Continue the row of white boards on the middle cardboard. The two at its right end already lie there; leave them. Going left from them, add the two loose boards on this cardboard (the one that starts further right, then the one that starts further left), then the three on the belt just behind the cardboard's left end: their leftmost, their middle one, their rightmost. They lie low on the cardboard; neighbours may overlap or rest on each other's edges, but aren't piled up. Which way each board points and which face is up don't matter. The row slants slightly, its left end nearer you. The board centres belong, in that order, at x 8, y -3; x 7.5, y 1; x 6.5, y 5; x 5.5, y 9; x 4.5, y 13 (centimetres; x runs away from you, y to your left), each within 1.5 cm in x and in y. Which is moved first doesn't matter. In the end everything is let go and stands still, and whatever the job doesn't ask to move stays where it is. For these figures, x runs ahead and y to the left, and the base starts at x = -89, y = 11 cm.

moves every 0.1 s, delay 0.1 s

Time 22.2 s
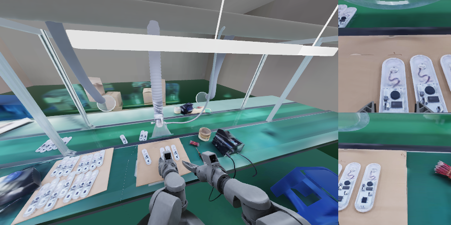C529 R536635339475556579595500531119e565598192 L493652353482559579598500522040e461608215 E500530

Re500500500 L479492494502494501500e492500494
L467491490503492501500
Re500500500 L477494493502494501505e493498491
L465498489503491501505
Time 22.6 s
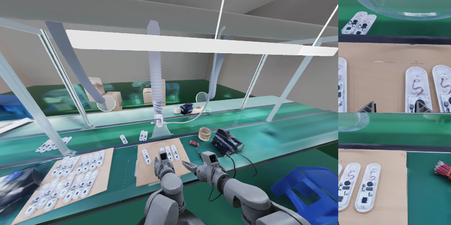C529 R536635339475556579595500531119e565598192 L483649350474556579595500531041e458608213 E500530

L452499486504488501500
Re500500500 L464500488502491501500e493496486
L479500492501495501500e501496489
L481499494502495500500
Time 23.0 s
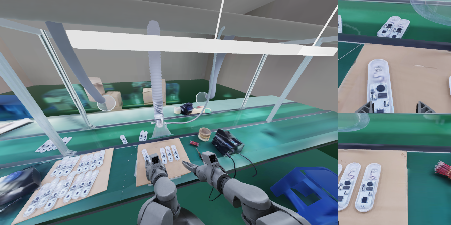C529 R536635339475556579595500531119e565598192 L470649347465554577591500541044e456606208 E500530

L487499496501496500500
L495499498
L497499499
L497499499
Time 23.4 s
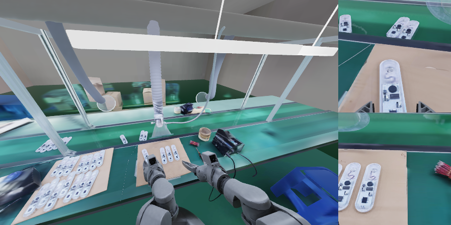C529 R536635339475556579595500531119e565598192 L467649346463553576590500543044e457606206 E500530

L497499499
L497499499
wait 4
L497499507501499500500
L493499513501498500500
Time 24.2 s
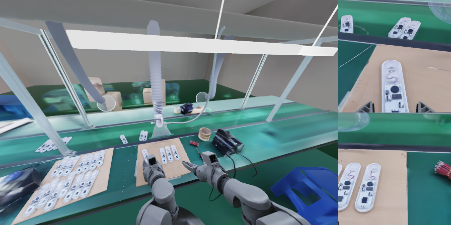C529 R536635339475556579595500531119e565598192 L466649346462553576590500544044e457606208 E500530

L488500525500496500500
L485502533500495500500
L491508528500497499500
L496513519500498499500e508503516
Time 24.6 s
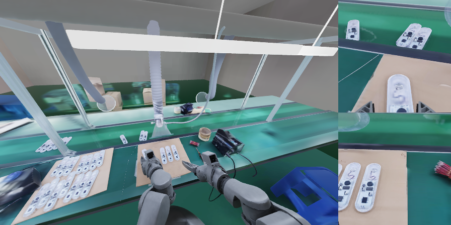C529 R536635339475556579595500531119e565598192 L459650356457552574587501550044e460608214 E500530

L500514510e506501507
L502513504
L503510501
L503508500
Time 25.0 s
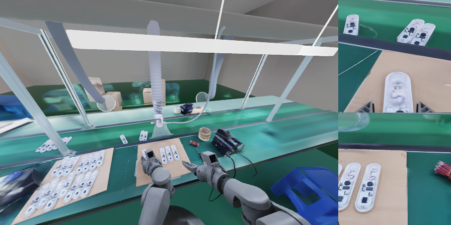C529 R536635339475556579595500531119e565598192 L459655358457553573586500551044e461608217 E500530

L502505500500501500495
L502503500500501500495
L501503500500501500492
L501502500500500500492
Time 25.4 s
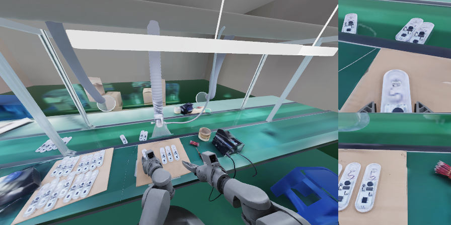C529 R536635339475556579595500531119e565598192 L459655358457552574586500550038e461608217 E500530

L501502500499500500492
L502503499499500500492
L502503499499501500492
L501502499499501500495
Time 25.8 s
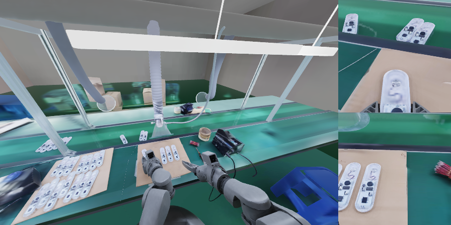C529 R536635339475556579595500531119e565598192 L459656358457552574586500551032e461608217 E500530

L501502500499500500495
L502495500500500500506
L501488500
L501482500
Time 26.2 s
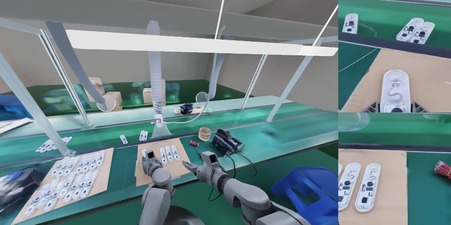C529 R536635339475556579595500531119e565598192 L460654358457552574586500550032e461608217 E500530

L500481500
L501488500
L501495500
hold
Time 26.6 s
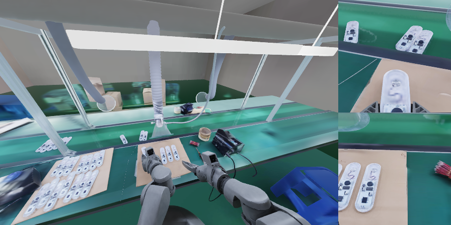C529 R536635339475556579595500531119e565598192 L460649358457552574586500551032e462608217 E500530

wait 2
L507499500500503500500
L513500500500505500500
L528501501500512500500
L541501502500517500500
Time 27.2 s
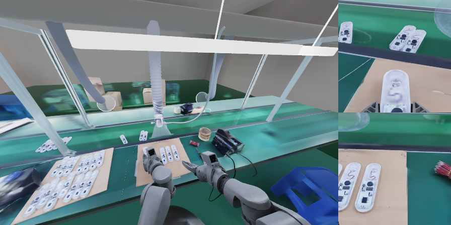C529 R536635339475556579595500531119e565598192 L466649358463552577590500543032e460608216 E500530

L541505501499517500500
L536510501499515500500
L521513501500509500500
L509515501500504500500
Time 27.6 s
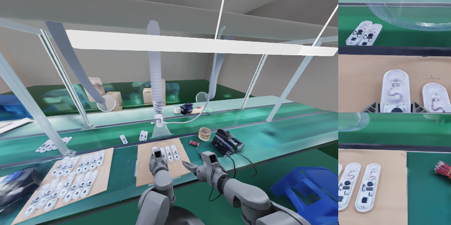C529 R536635339475556579595500531119e565598192 L479652358478553582597501525032e455609215 E500530

L504512501
L502508502
L502503502501500499514
L501501502501500499508
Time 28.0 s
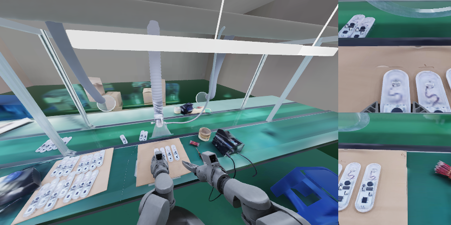C529 R536635339475556579595500531119e565598192 L480655358479553582597500524036e453609216 E500530

hold
hold
hold
hold
hold
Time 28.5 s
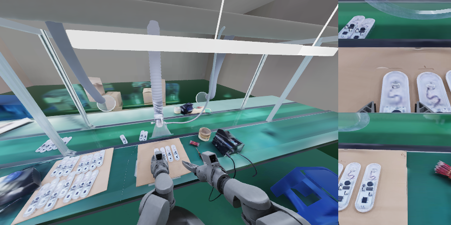C529 R536635339475556579595500531119e565598192 L480655359479552583597500524040e453609216 E500530

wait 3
L501493500
L501485500
L483480508499497500500
L464481516499493500500
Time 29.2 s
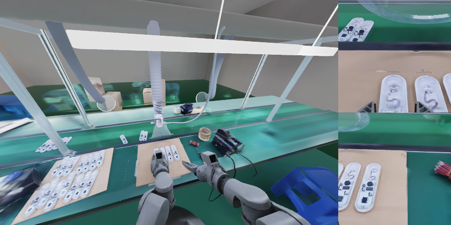C529 R536635339475556579595500531119e565598192 L478652360479553582597500525040e454609217 E500530

L449487524499490500500
L444494527499489499500
L442496529499489499500
L444496530499490499500
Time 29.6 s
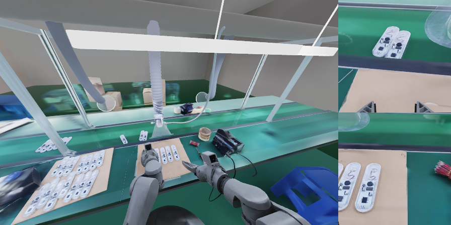C529 R536635339475556579595500531119e565598192 L455650369467555577592500540040e455611225 E500530

L445496530499490499500e493504536
L445496531500490499500e491503538
L441495531500489500504
L442496530499489500500
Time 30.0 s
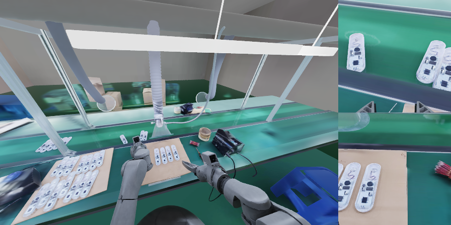C529 R536635339475556579595500531119e565598192 L430650380457557570585500553041e453611239 E500530

L448496529499490499505
L451495528499491499500
L466495521499494500500
L478495515500496500500
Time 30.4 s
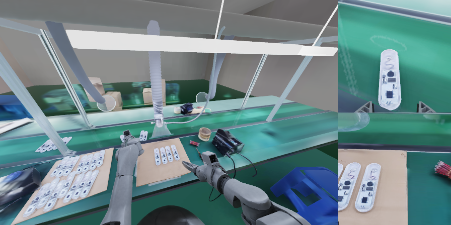C529 R536635339475556579595500531119e565598192 L411650389449558563578500563045e451610251 E500530

L490497507
L496497502
L499498500e495500500
L499498500e495500500
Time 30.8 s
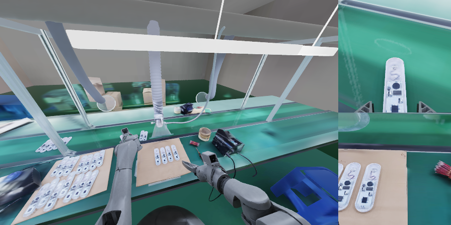C529 R536635339475556579595500531119e565598192 L409649391449559562577499564045e450610255 E500530

L498498500
hold
hold
hold
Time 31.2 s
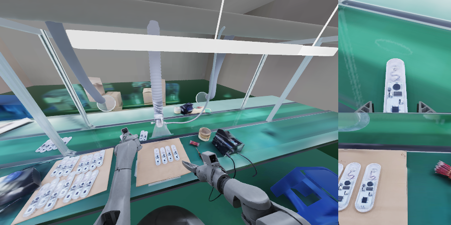C529 R536635339475556579595500531119e565598192 L409649391448559562577499564045e449610255 E500530

hold
L495502506
L490505512
L481510523
L475514532
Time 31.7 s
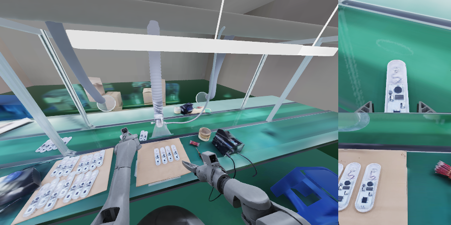C529 R536635339475556579595500531119e565598192 L405652395448559562577500564045e446608259 E500530

L476516531
L480516527
L488515516
L494513508
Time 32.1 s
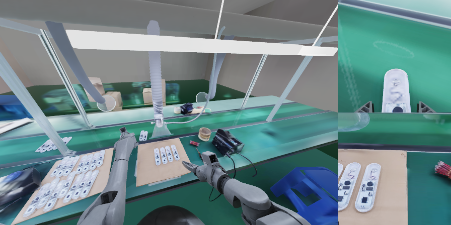C529 R536635339475556579595500531119e565598192 L397659404448559562577500564045e441606266 E500530

L499510502
L500507500
L500503500500501500495
L500503500500501500495
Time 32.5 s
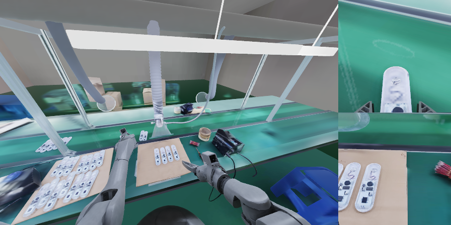C529 R536635339475556579595500531119e565598192 L397661405448558563577499564044e440605267 E500530

L501503499499501500492
L502503499499500500492
L502503499499500500492
L502503500500500500492
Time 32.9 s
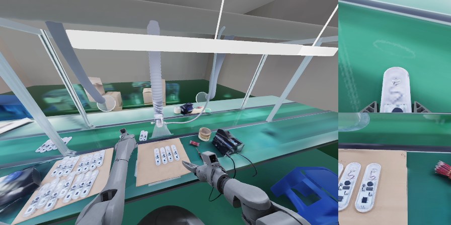C529 R536635339475556579595500531119e565598192 L397661405448558562577500564033e440605267 E500530

L502503499500501500492
L502502499500501500495
L501502499499500499495
L501497501499500499506
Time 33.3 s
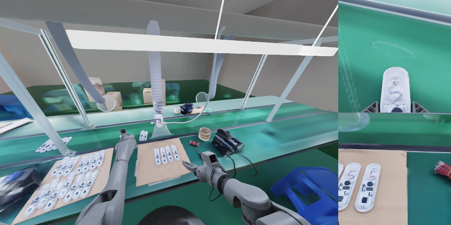C529 R536635339475556579595500531119e565598192 L397661405448558563577500564032e440605267 E500530

L500492503
L500479503
L498467503
L498468503
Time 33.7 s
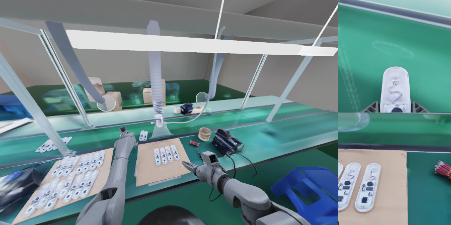C529 R536635339475556579595500531119e565598192 L397655406448559562577500564032e440605268 E500530

L498474502
L499485501
L499493501
L499498501
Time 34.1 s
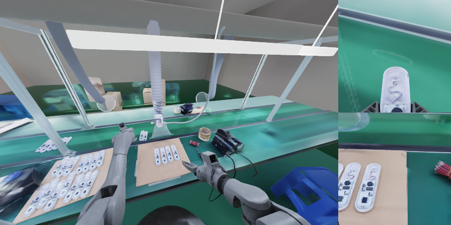C529 R536635339475556579595500531119e565598192 L397650406448559562577500564032e441604269 E500530

L498498501
L499498500
hold
hold
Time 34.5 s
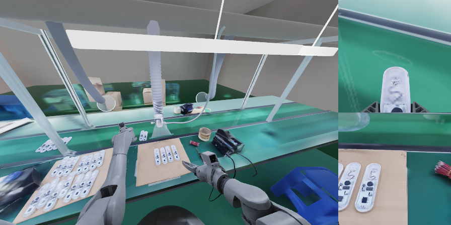C529 R536635339475556579595500531119e565598192 L397649406448558562577500564032e441604269 E500530

hold
hold
L506501496500501500500
L512501492500502500500
L527502481500505500500
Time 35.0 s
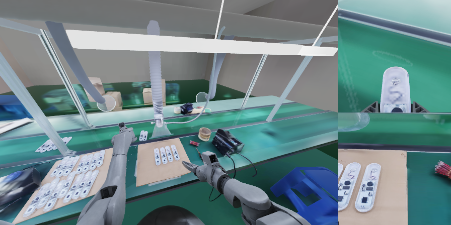C529 R536635339475556579595500531119e565598192 L399648405449558563578499563032e442606266 E500530

L539502472500507500500
L548505464499508500500
L551505460499509500500
L551505458499509500500
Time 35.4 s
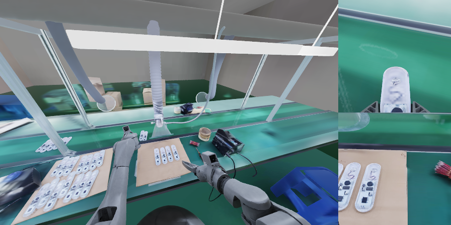C529 R536635339475556579595500531119e565598192 L417648394456558569584499554032e446610253 E500530

L550506458499509500500
L550506459499509500500
L549505458499509501500
L549504458499509501500
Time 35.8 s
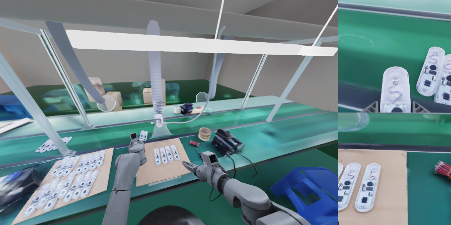C529 R536635339475556579595500531119e565598192 L439648379466558574591499542032e449612236 E500530

L548504459499509501500
L547503460500508500500
L547502460500508500500
L540506465500507501500
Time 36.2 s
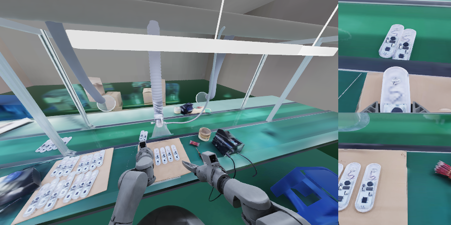C529 R536635339475556579595500531119e565598192 L460649363476558578595499530032e449610222 E500530

L533509470500506501500
L518513483500503501500
L506515493
L502513499
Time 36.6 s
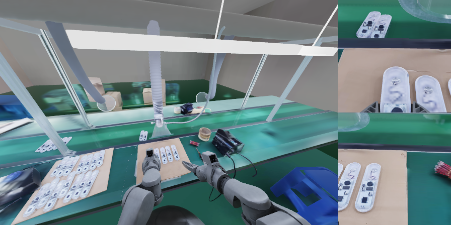C529 R536635339475556579595500531119e565598192 L469653356479558579597500526032e448609215 E500530

L504509500
L504504501500501500514
L502500501500501500508e504499497
Le504499497
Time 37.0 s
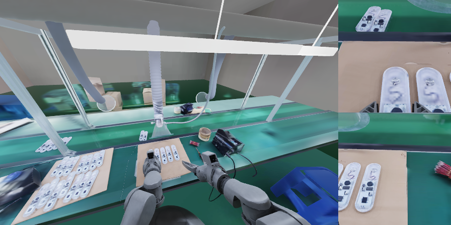C529 R536635339475556579595500531119e565598192 L469655356480558579597500525040e448609215 E500530

hold
hold
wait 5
L500493500
L500486500
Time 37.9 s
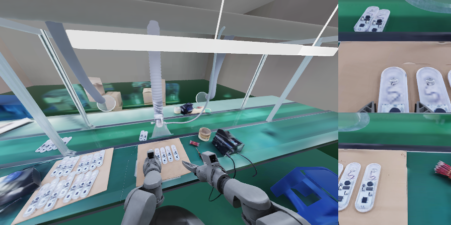C529 R536635339475556579595500531119e565598192 L470655356480559578597500525040e448609215 E500530

L486482511
L473482522
L461487534
L457494540
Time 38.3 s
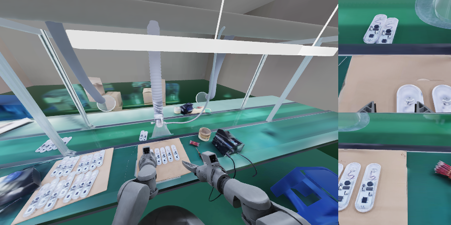C529 R536635339475556579595500531119e565598192 L459650363479559578597500525040e446610220 E500530

L458497546501502500507
L462498550501502500507
L467497556501501500519
L472497560501501500516
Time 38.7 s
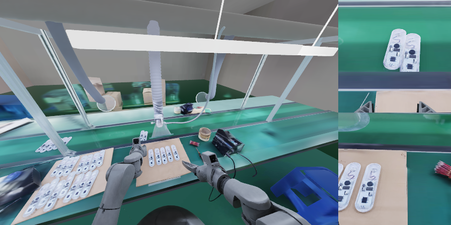C529 R536635339475556579595500531119e565598192 L442651381480559578597500524052e439611235 E500530

L480497560501501500525
L485496558501501500519
L491494544502501499516
L494493530502500500508
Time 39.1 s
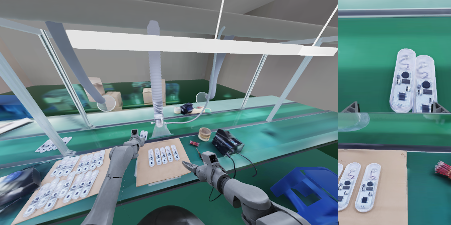C529 R536635339475556579595500531119e565598192 L435651401482559579597500522078e435609251 E500530

L498496515501500500505
L500496507
L500497503
L500498502
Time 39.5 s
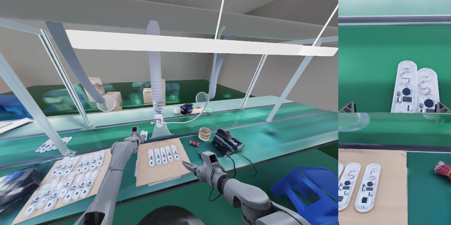C529 R536635339475556579595500531119e565598192 L435651404482559579597500522082e434608256 E500530

L501498502
L501498502
L501499501
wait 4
L501501506498501500500
L503502512496502499500
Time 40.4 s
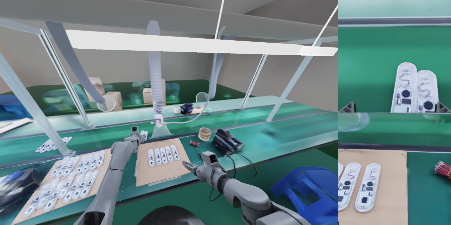C529 R536635339475556579595500531119e565598192 L435651405482559579598500522082e434606260 E500530

L506504528491505498500
L507505541487507498500
L505503546486507498500
L506504545487507498500
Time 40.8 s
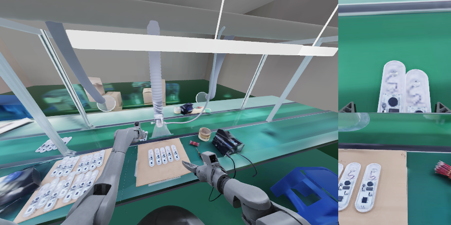C529 R536635339475556579595500531119e565598192 L438656417491572569599500514082e432598276 E500530

L503507530492504499500
L498507515
L499511505
L498512502
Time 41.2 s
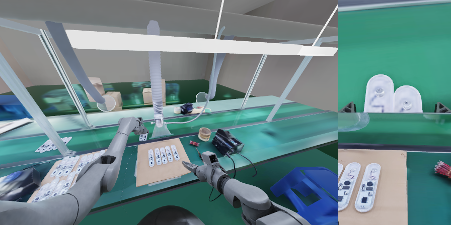C529 R536635339475556579595500531119e565598192 L440660425494577564599499510082e430588290 E500530

L498508501
L498504500
L499501500500501501495
L499501500500501501495
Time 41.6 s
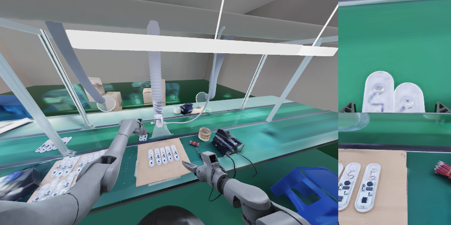C529 R536635339475556579595500531119e565598192 L440662425494577564600499510081e430588290 E500530

L498501500500500500492
L498501500500500500492
L499500500500500500492
L500501500500500500492
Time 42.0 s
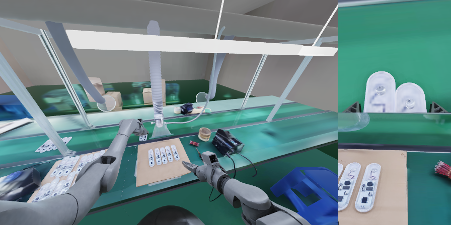C529 R536635339475556579595500531119e565598192 L439662425494576564600500510069e430588290 E500530

L501501499500500500492
L500501499500500500492
L500501499500500500492
L500501499499500500495
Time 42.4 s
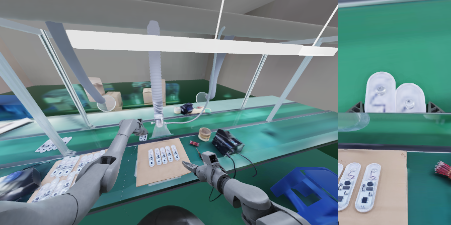C529 R536635339475556579595500531119e565598192 L439662425494576564600500510064e430588290 E500530

L500501499499500500495
L500497499500500500506
L500493499
L499491504
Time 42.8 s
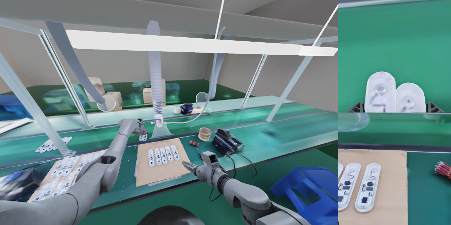C529 R536635339475556579595500531119e565598192 L439660425494576564600500510064e429587291 E500530

L498491509499501500500
L498493510500508500500e482481511
L498495510500514500500e473477509
L488500506500509501500
